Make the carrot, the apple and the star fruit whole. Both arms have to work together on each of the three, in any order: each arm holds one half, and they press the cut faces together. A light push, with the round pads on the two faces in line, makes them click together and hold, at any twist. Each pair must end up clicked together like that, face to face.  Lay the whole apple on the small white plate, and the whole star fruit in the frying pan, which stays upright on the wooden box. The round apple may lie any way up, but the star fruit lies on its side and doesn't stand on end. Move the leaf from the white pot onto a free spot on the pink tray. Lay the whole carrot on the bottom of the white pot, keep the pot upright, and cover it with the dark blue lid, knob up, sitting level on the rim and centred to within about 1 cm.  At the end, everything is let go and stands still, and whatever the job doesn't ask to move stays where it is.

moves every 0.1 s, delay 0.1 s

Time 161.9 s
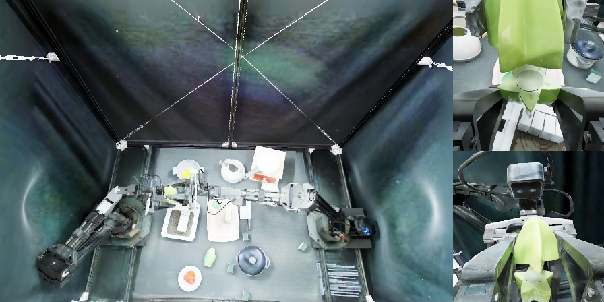C564 R441744327402478498495516599039 L448765323590543500490520597037

R500507499500500497490 L499494501501501503490
R499508498499499496490 L499494501501502504490
R499505498 L499495501
R500502499 L500498499
R500502500
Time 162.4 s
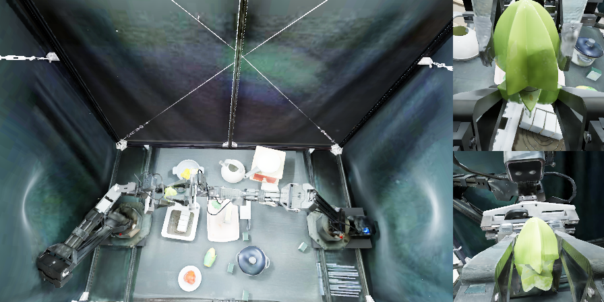C564 R441746326402482498494517598039 L448763324589546500490519598037

hold
hold
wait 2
R500501500 L500499500
L500498500
R500501499 L500497500
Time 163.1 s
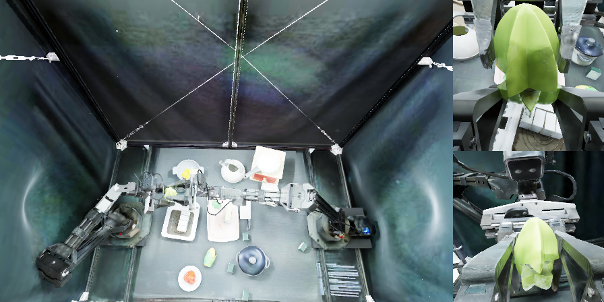C564 R441747326402482497494517598039 L448762324589547500490519598037

R500503499 L500497500
R500503499 L500496500
R500503499 L500497500
R500505498 L500495501
R500507498 L500494501
